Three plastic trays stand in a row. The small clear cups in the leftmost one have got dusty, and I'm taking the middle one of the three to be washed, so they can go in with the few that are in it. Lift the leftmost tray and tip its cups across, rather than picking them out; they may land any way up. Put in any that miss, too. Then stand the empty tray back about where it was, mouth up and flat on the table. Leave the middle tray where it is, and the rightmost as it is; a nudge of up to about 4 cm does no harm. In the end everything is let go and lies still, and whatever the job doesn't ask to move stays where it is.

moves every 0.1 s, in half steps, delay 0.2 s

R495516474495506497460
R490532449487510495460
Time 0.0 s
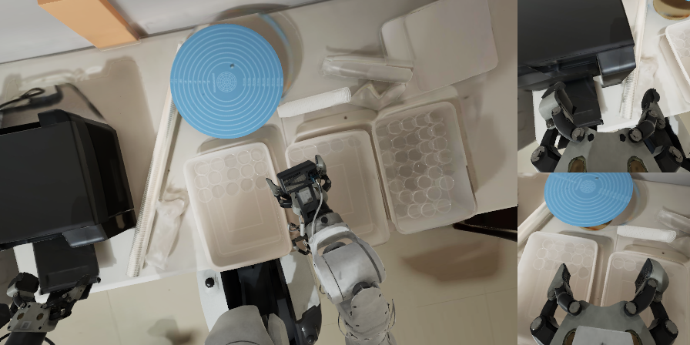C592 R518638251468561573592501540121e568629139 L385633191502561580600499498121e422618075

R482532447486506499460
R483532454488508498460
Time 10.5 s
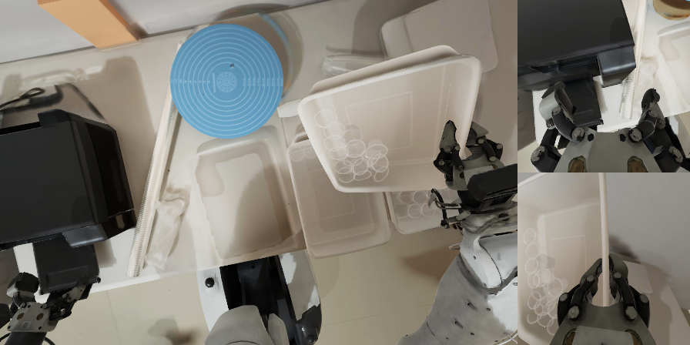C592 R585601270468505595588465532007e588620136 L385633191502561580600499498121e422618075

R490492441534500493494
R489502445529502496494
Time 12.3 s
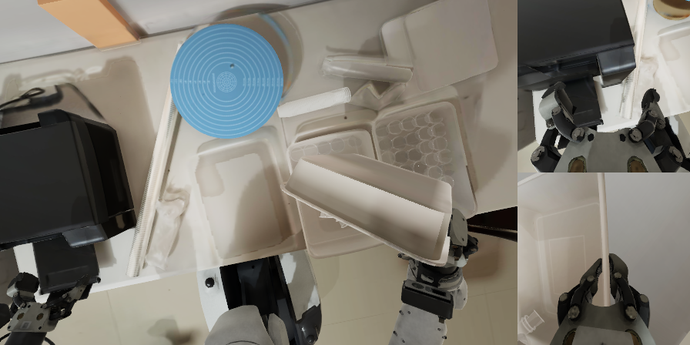C592 R575592230461444573577437492007e572621110 L385633191502561580600499498121e422618075

R495504487508500500494
R496502491506502501494
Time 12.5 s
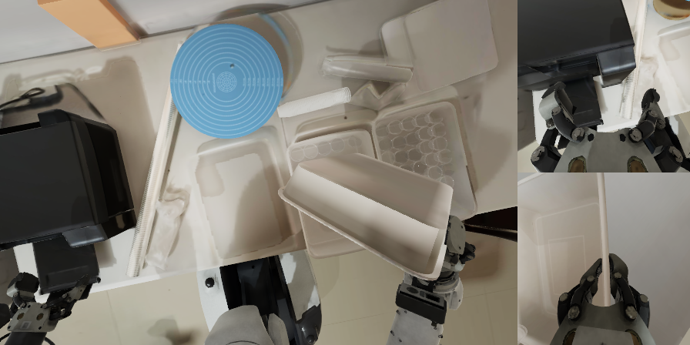C592 R575592228461441570577437489007e571621109 L385633191502561580600499498121e422618075

R496498489508502500494
R495498487508500500494
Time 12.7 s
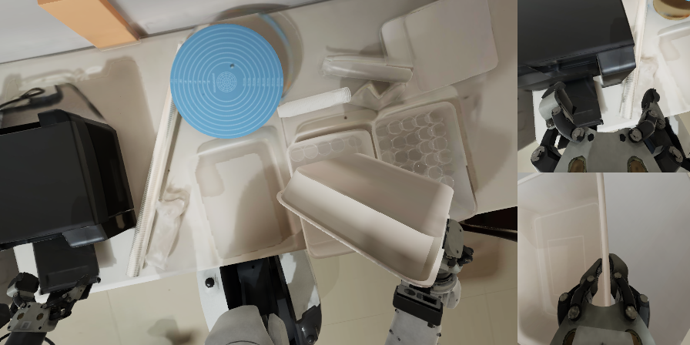C592 R574592226460438568576436487007e570621109 L385633191502561580600499498121e422618075

R496498489506500499494
R496498489506502499494
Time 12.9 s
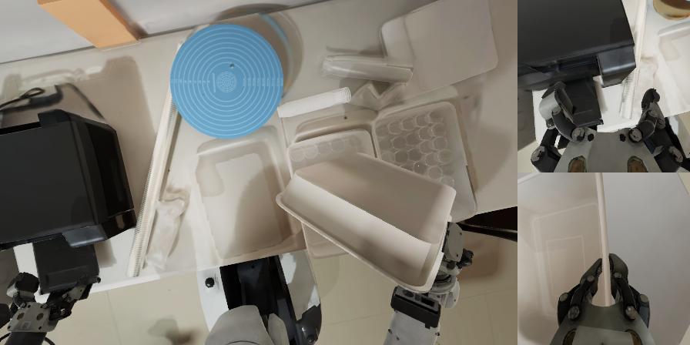C592 R573591225460437566576436485007e570621109 L385633191502561580600499498121e422618075

R496498489508502500494
R497502493
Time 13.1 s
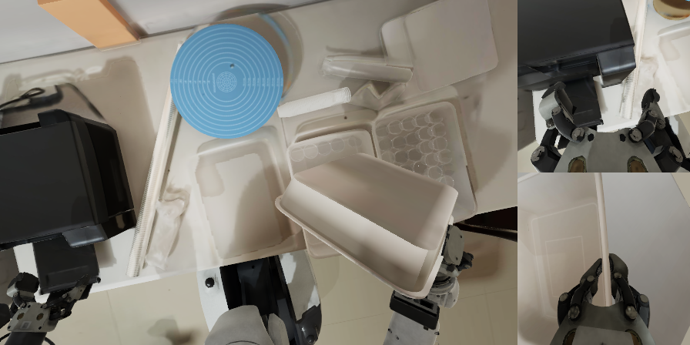C592 R573591224459435564575436484007e570622110 L385633191502561580600499498121e422618075

R500504500
R500504500
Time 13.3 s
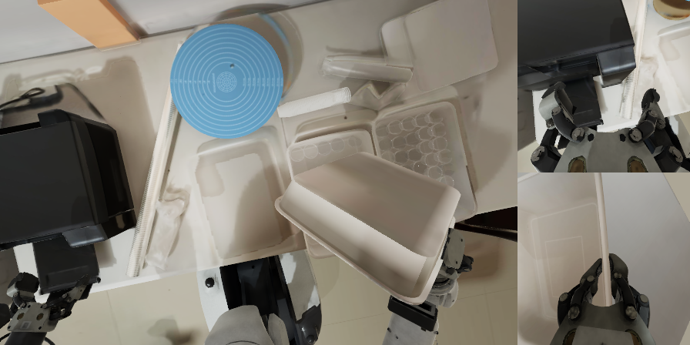C592 R572590223458434562574436481007e569622110 L385633191502561580600499498121e422618075

R500504500
R500504500
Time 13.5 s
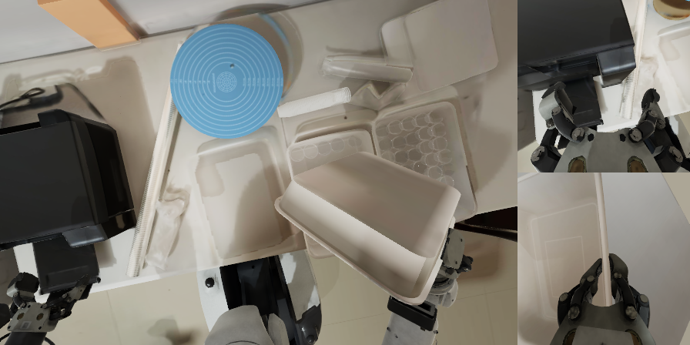C592 R572590223458433562574436481007e569622110 L385633191502561580600499498121e422618075

R500504500
hold
hold
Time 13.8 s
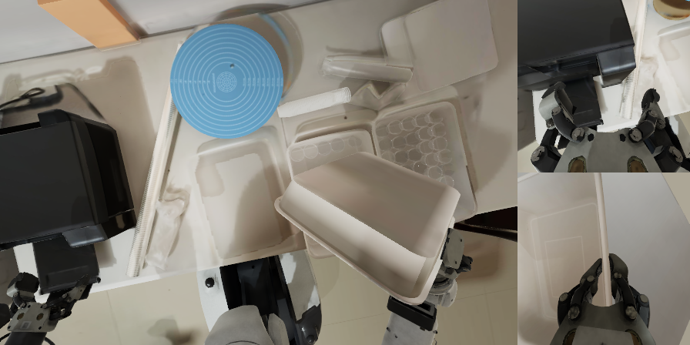C592 R572590223459433562575436481007e569622110 L385633191502561580600499498121e422618075

hold
hold
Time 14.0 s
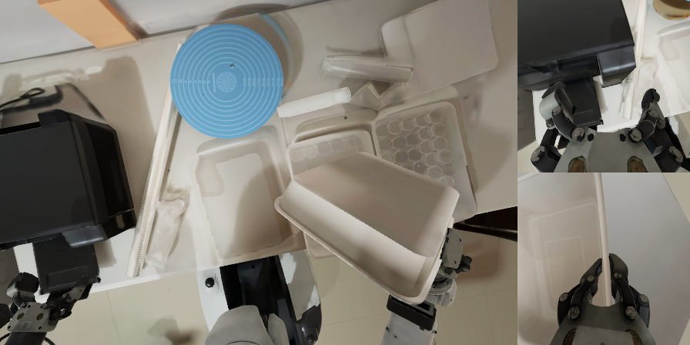C592 R572590223459433562575436481007e569622110 L385633191502561580600499498121e422618075

R508492528487500505494
R515482556474500509494
R509476547479498504494
R506474548479498502494
